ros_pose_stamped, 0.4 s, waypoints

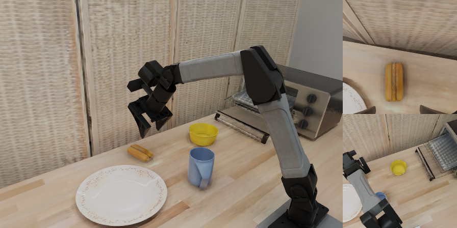R 480 139 115, 54 10 -83, 20 -98 1, 74. Camera -177 596 557, 70 -58 -42, -62 -78 4
pose: {position: {x: 0.4802, y: 0.1387, z: 0.1149}, orientation: {x: -0.953, y: -0.096, z: -0.286, w: 0.024}}
gripper: {position: 0.0739}

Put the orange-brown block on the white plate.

pose: {position: {x: 0.4832, y: 0.1491, z: 0.0914}, orientation: {x: -0.963, y: -0.102, z: -0.250, w: 0.024}}
